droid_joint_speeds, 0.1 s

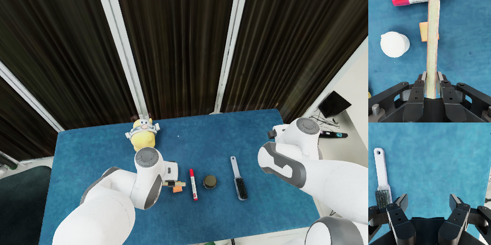R joints 29 -9 -52 -153 -13 146 -60, 389 -398 134, 0 0 -100, 6 -100 0, 68. L joints 2 -10 -29 -162 -8 154 29, 340 97 113, 3 1 -100, -100 6 -3, 15. Camera 66 -2 1110, 49 -3 -87, -7 -100 -1

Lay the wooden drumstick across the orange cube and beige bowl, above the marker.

[0.00, 0.00, 0.00, 0.00, 0.00, 0.00, 0.00, 0.21, -0.05, 0.21, -0.21, 0.24, 0.18, -0.05, -0.56, 1.00]
